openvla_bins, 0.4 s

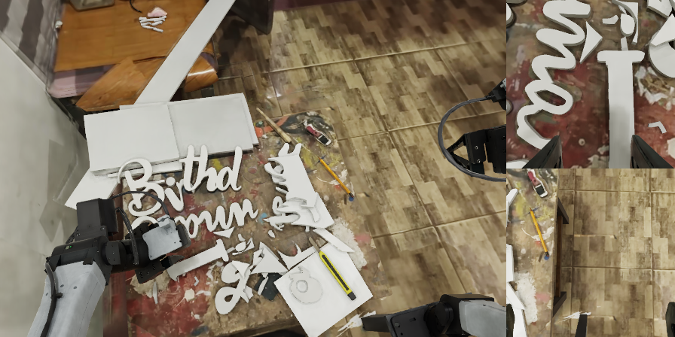R 385 -38 550, -12 -5 99, 97 -22 11, 98. L -171 172 701, 51 10 85, 42 84 -35, 46. Camera 803, 0 -43 -90

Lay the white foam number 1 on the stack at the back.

128 128 128 128 128 128 255 128 128 128 127 128 128 119
